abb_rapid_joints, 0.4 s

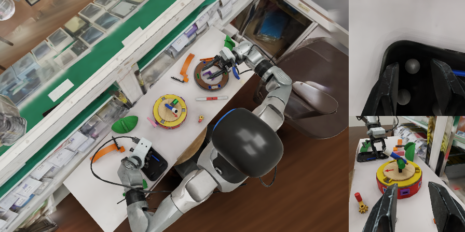R joints -18 -62 15 22 58 -13 84, 262 -178 159, 21 96 -16, 98 -21 0, 31. L joints -11 83 -28 -15 -29 20 -49, 214 197 19, 15 -48 -87, -95 -30 0, 31. Camera 82 155 919, 18 -16 -97, -67 -74 0
T_ROB_R: MoveAbsJ [-18.0,-61.6,14.6,21.5,58.1,-12.9,83.8], vmax, fine, tool0;
T_ROB_R: g_MoveTo 31.3;
T_ROB_L: MoveAbsJ [-11.2,83.0,-28.0,-14.6,-28.6,19.8,-48.8], vmax, fine, tool0;
T_ROB_L: g_MoveTo 31.3;

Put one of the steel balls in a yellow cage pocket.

T_ROB_R: g_MoveTo 31.5;
T_ROB_L: MoveAbsJ [-11.3,83.0,-28.1,-14.6,-28.5,20.0,-48.7], vmax, fine, tool0;
T_ROB_L: g_MoveTo 0.0;
